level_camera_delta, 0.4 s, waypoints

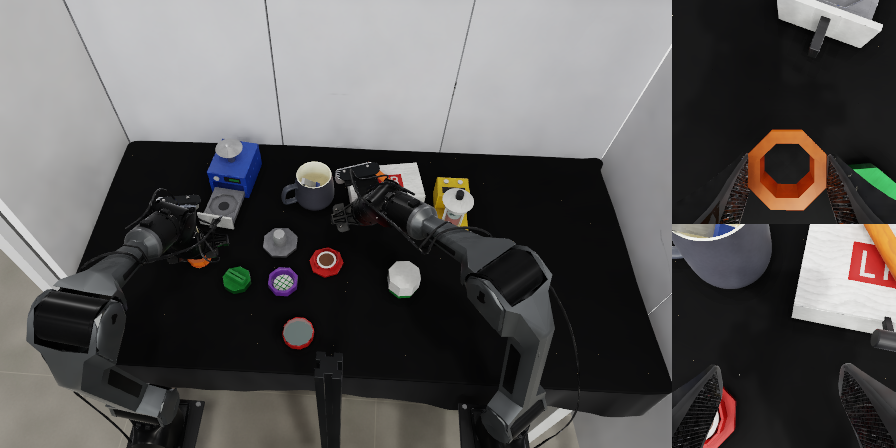R 48 859 640, -17 84 52, 95 1 30, 73. L -285 891 563, -5 95 32, 99 0 15, 47. Camera 961, 0 81 58, 100 0 0

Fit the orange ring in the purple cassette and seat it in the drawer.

R500501503500500500501 L622462470502522499493
